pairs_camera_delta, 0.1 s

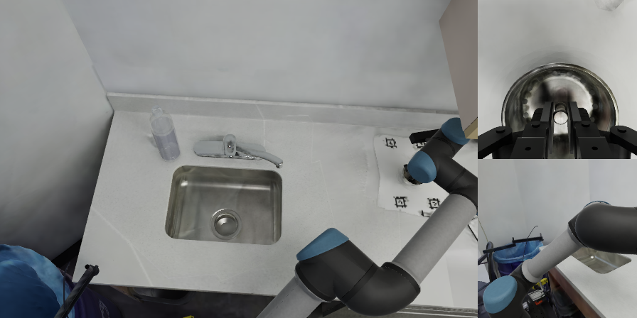R 582 52 1312, 0 45 89, 98 -16 8, 11. Camera 1252, 0 -45 -89

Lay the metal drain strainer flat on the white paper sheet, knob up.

position x=+0 y=+1 z=+2 rotation rx=-0.2 ry=-0.1 rz=+0.2 grip=-11
